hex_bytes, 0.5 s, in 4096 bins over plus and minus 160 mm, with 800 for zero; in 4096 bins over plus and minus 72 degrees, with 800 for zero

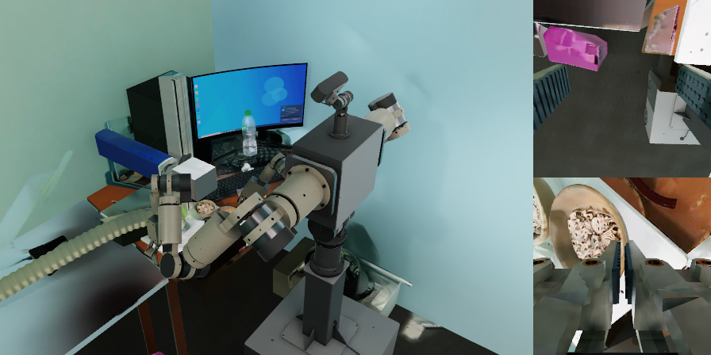R -116 1228 1536, -51 86 3, 86 51 -5, 3. L -351 1138 1181, -3 100 2, 57 1 82, 76. Camera 1271, 0 56 83, 100 0 0

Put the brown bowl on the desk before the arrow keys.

8037D87C88008037FBFFF800800800800800800000
